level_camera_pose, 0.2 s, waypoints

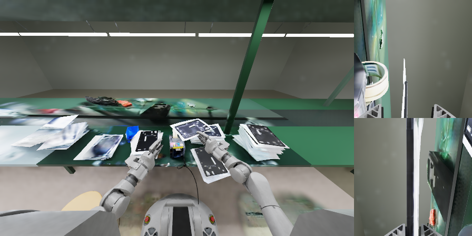R 158 471 587, -47 0 88, 0 100 0, 11. L -106 465 477, 39 -1 92, -1 -100 -1, 44. Base. Camera 672, 0 50 87, 100 0 0
R539618397453500588500600500011 L474616369539499592499400499044 B500500500

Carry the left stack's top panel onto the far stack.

R546618402462501592501600499000 L473616368539499592500400499044
